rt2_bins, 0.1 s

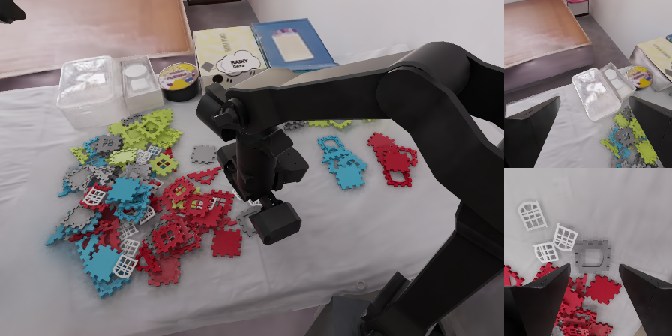R 180 -121 43, 0 1 -100, -82 -57 -1, 59. L 353 345 278, 76 2 -65, 1 -100 -1, 86. Camera -97 -156 501, 63 9 -77, 15 -99 1

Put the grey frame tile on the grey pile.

0 128 128 122 128 128 128 70 128 128 128 128 128 128 0
